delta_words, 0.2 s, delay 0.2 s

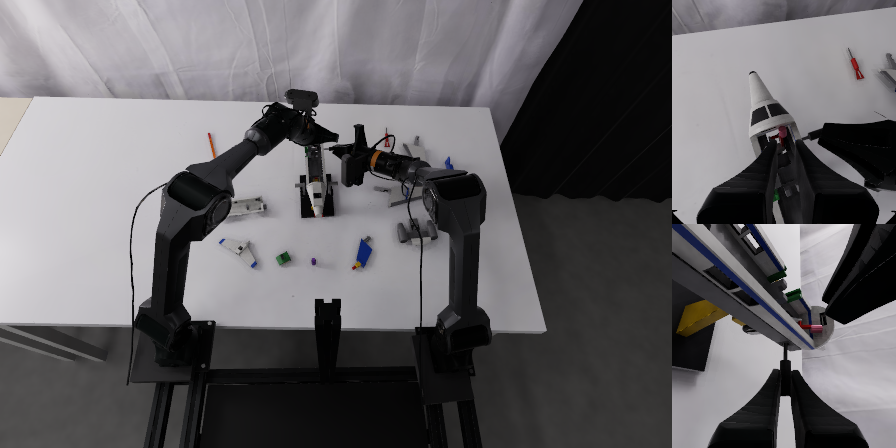R 25 816 697, -74 35 57, -3 -87 49, 9. L -42 761 693, 23 81 54, 96 -10 -27, 15. Camera 918, 2 87 49, 100 -2 0

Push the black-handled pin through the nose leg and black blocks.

R tipaway 0 close 9 L left 2 up 11 near 10 tipnear 1 close 1
